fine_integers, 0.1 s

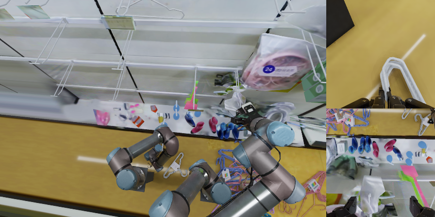R 375 -335 1100, 47 0 -88, 0 100 0, 88. L 205 253 29, -24 25 -94, 73 69 0, 5. Camera 81 -13 1883, 37 12 -92, 12 -99 -8
37475,-33512,109968,-33,26498,7,8759,20525,25337,2909,-11156,-25822,-1926,523

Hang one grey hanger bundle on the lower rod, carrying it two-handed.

37475,-33513,109969,-34,26498,7,8760,21893,24779,8645,-10874,-25982,-2036,12
